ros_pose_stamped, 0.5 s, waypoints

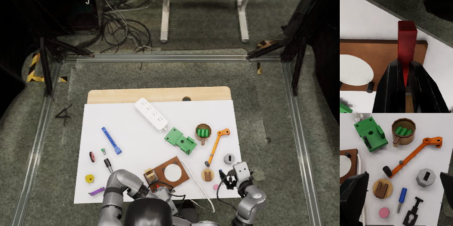R 225 -284 210, 72 31 -63, 36 -93 -5, 80. L 143 -1 77, 11 5 -99, -48 88 -1, 8. Camera 65 -42 1196, 38 0 -92, -3 -100 -1
right_pose: {position: {x: 0.2247, y: -0.2835, z: 0.2099}, orientation: {x: -0.889, y: -0.154, z: -0.420, w: 0.100}}
right_gripper: {position: 0.0798}
left_pose: {position: {x: 0.1432, y: -0.0007, z: 0.0771}, orientation: {x: -0.247, y: 0.967, z: 0.012, w: 0.059}}
left_gripper: {position: 0.0077}

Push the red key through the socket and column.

right_pose: {position: {x: 0.2247, y: -0.2836, z: 0.2100}, orientation: {x: -0.889, y: -0.154, z: -0.420, w: 0.100}}
left_pose: {position: {x: 0.1477, y: 0.0065, z: 0.0604}, orientation: {x: -0.237, y: 0.968, z: 0.012, w: 0.083}}
left_gripper: {position: 0.0000}
